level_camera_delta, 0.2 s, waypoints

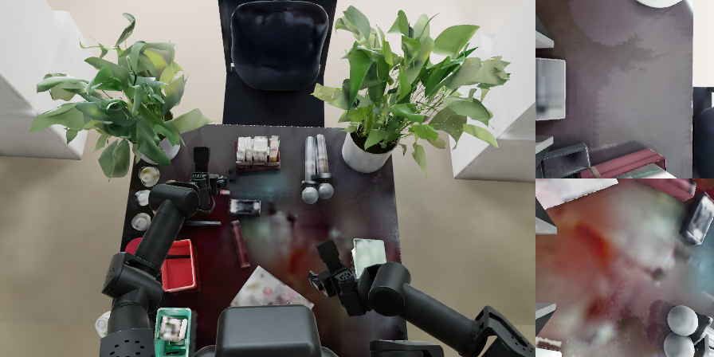R 151 1214 206, -21 88 42, 89 0 45, 64. L -202 1304 521, 1 85 53, 100 0 -3, 79. Camera 1328, -1 93 37, 100 1 0

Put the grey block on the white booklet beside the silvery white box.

R500500500500500500501 L499503502500500501438
